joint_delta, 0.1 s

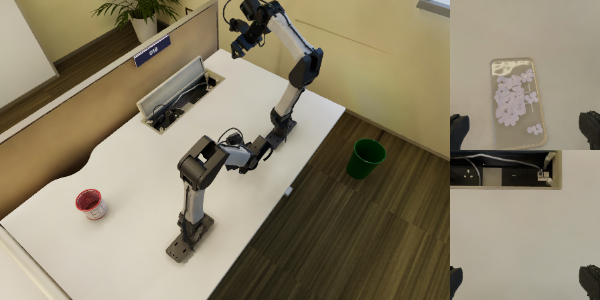R joints -14 76 98 -84 -7 -12, 273 -355 316, 48 1 -88, 0 -100 -1, 81. L joints -96 100 52 -17 -42 -64, 74 -57 65, 63 -38 -68, -42 -90 11, 75. Camera -343 553 1095, 36 -47 -81, -79 -61 0

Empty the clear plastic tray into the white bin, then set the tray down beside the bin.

L500500495499502499501
